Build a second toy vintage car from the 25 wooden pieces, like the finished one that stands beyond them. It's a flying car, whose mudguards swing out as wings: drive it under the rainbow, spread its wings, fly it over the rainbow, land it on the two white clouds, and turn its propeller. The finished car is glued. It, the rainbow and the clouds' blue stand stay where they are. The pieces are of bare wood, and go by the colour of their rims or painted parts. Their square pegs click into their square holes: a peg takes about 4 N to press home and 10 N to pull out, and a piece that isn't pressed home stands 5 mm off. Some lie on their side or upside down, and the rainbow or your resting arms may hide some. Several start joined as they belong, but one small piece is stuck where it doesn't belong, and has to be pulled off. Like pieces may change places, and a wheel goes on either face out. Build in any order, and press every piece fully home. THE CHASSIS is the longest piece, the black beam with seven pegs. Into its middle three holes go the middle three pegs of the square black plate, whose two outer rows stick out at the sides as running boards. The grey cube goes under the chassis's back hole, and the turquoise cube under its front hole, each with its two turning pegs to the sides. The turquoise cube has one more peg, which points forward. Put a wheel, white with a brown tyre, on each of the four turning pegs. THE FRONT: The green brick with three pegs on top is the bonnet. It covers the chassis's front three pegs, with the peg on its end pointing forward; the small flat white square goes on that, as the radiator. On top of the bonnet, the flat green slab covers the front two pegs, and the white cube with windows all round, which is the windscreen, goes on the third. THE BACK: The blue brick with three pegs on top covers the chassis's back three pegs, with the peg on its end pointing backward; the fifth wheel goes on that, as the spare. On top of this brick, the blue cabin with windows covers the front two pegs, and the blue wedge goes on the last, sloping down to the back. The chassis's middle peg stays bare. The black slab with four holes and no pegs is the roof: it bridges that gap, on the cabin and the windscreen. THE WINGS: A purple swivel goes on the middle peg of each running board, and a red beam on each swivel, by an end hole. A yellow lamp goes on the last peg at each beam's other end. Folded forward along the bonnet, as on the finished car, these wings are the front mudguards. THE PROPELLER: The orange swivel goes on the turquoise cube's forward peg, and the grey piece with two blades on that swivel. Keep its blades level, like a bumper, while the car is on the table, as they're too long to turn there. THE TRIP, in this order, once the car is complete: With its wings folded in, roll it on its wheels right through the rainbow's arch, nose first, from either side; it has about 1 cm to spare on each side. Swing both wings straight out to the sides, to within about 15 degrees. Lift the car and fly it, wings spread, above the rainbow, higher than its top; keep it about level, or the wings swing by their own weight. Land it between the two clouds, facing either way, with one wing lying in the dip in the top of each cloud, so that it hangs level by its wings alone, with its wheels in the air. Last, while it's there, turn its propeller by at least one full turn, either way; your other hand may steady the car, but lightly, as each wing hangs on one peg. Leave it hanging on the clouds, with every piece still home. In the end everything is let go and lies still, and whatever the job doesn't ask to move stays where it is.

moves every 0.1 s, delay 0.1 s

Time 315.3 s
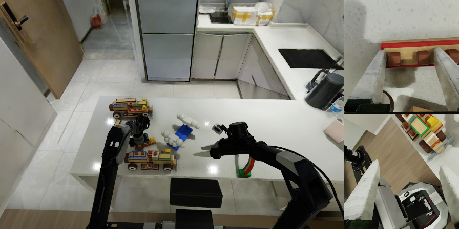C550 R529679347415550516546556569070 L453733386491597523593500538054

hold
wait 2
L499501500501500500460
L499501500501500500460
L500501499500500500460
L500501499500500501460
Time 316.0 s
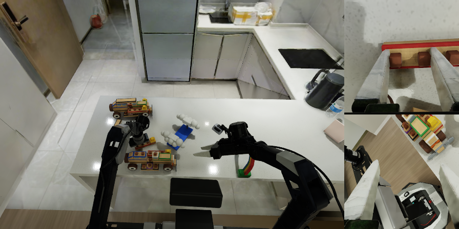C550 R529679347415550516546556569070 L453733387491597525593499538045

L500501499500500500460
hold
hold
L500491499
L500481499
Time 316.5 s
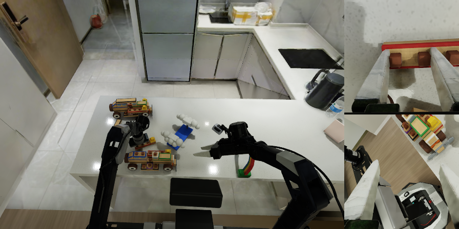C550 R529678347415550516546556569070 L452733386491597524593499538045

L500473501
L501469503
L501480502
L501491501
hold
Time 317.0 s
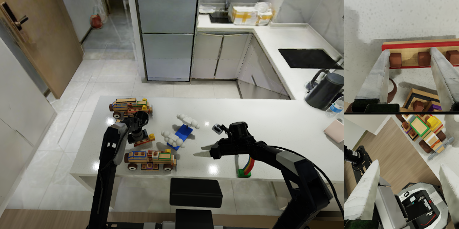C550 R529678347415550516546556569070 L452724386491596525593499538045

hold
hold
L501487492
L502474486499502500490
L504452476500504500490
L507440469501505500490
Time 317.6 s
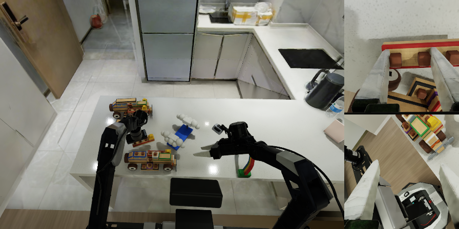C550 R529678347415550516546556569070 L452720383490597523593500537045

L510435463502506500490
L511436461502507500490
L516441455501509500490
L520444453501511500490
L532474453501515499490
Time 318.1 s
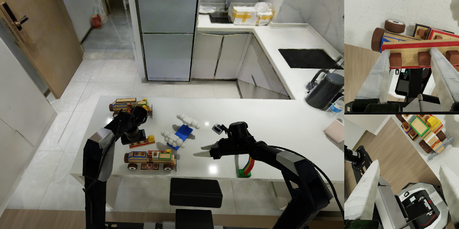C550 R529678347415550516546556569070 L457689362493597524597500525045

L541505456501517499490
L538540469499515501490
L530557484498511501490
L520557495498507501490
L515552499499505501490
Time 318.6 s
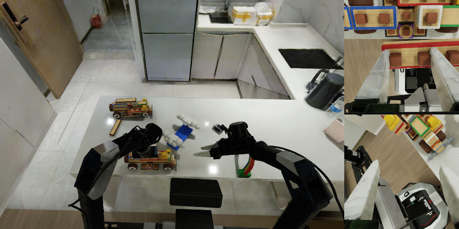C550 R529678347415550516546556569070 L473698348501596526600499503045

L509540501
L504531501
L501517500
L500506500
hold
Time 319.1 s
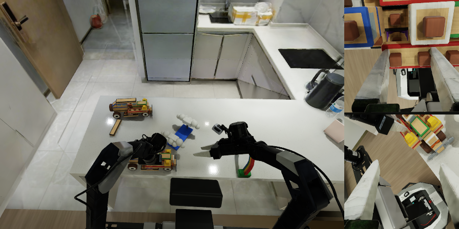C550 R529678347415550516546556569070 L476713348500597525600500500045

hold
hold
L501502504
L500504507
L499505505
L499504502500499501490
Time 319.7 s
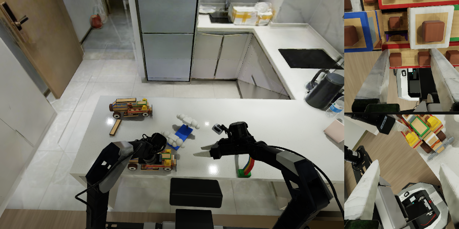C550 R529678347415550516546556569070 L476714349501597526600500499045

L500502500
hold
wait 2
L500501501499500500490
L502502501
L501501502
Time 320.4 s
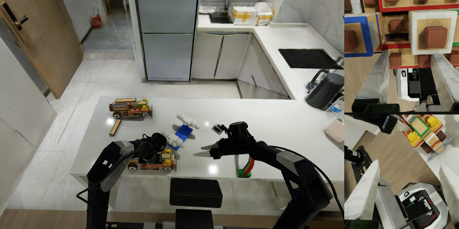C550 R529678347415550516546556569070 L476715350500597526600500500045

L500501502
L500502501
L500503501
L500503500
L500503500
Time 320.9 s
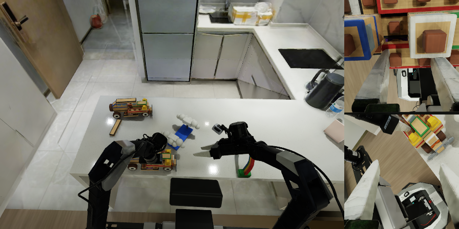C550 R529678347415550516546556569070 L476716350500597525600500500045

L500504500
L500504500
L500503500
hold
hold
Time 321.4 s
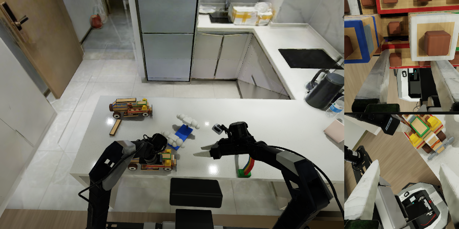C550 R529678347415550516546556569070 L476717350500597525600501500045

hold
L500505499498500500490
L499509497
L497513494496500501490
L496516491494500502490
L496516490493500502490
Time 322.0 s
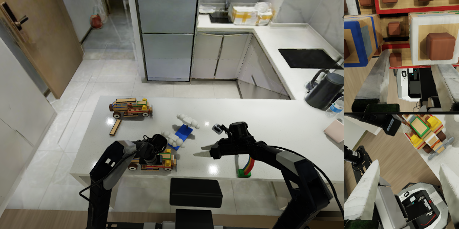C550 R529678347415550516546556569070 L476719350500597525600500500045

L496517488493500502490
L496517489493500502490
L496516489493500502490
L497510493495500501490
L499505497498500500490
L500501499499500500490
L501498501500500500490
L501498501
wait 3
L500499500500500500514
